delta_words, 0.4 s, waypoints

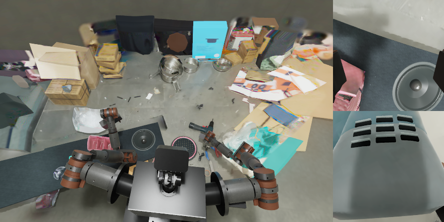R 427 1488 760, 29 76 58, 90 -2 -43, 61. L -380 1183 700, 1 95 31, 81 -19 55, 72. Camera 1540, 2 82 57, 100 -2 0

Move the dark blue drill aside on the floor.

R right 1 down 5 away 2 tipaway 1 close 39 L right 0
